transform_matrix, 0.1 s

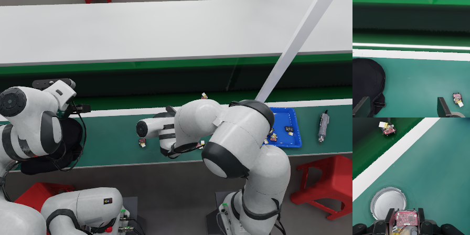R 422 -50 63, 41 -49 -77, -79 -61 -3, 36. L 347 371 386, 46 2 -89, 4 -100 0, 90. Camera -99 6 1113, 48 -3 -88, -6 -100 1
right matrix: 0.456 -0.792 0.406 0.422 -0.626 -0.609 -0.487 -0.050 0.633 -0.032 -0.773 0.063; gripper: 0.036
left matrix: 0.886 0.036 0.462 0.347 0.032 -0.999 0.017 0.371 0.462 0.000 -0.887 0.386; gripper: 0.090

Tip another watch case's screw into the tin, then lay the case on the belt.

right matrix: 0.339 -0.902 0.266 0.453 -0.708 -0.431 -0.559 -0.037 0.619 0.001 -0.785 0.057; gripper: 0.020
